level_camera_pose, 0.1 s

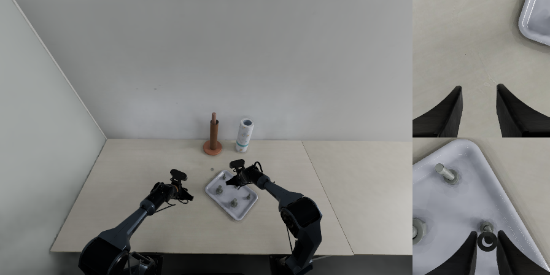R 174 869 440, -8 94 32, 97 0 25, 19. L -121 816 360, 18 89 41, 92 0 -40, 32. Camera 952, 0 75 66, 100 0 0
R544717360492594532597500525019 L470704340518589541592500460032

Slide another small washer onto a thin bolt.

R544717360492594532597500525016 L470704340518589541592500460033
